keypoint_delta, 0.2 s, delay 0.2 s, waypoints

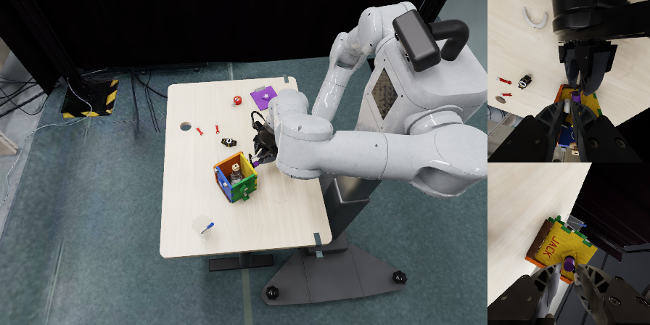R 59 983 579, -84 0 -54, 29 -85 -45, 30. L 43 945 586, -33 94 -6, 49 11 -87, 9. Camera 1071, 0 86 50, 100 0 0

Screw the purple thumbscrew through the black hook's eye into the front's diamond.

R493500495499505503501497499 L500499501496500507505502492
